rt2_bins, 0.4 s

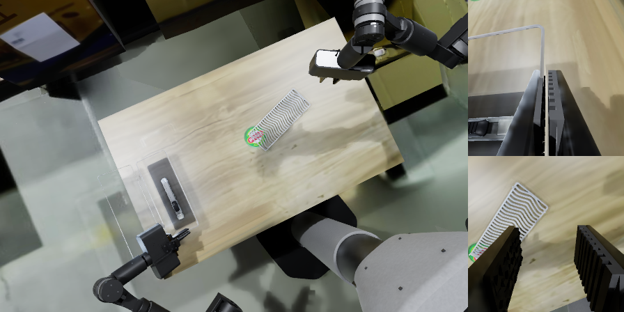R 503 -237 234, 1 0 -100, -71 -70 0, 32. L 424 384 67, -9 -83 -55, -95 24 -20, 2. Camera 446 165 1169, 6 -6 -100, -64 -77 0

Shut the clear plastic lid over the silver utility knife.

0 128 128 128 128 128 128 153 128 128 129 128 127 127 150
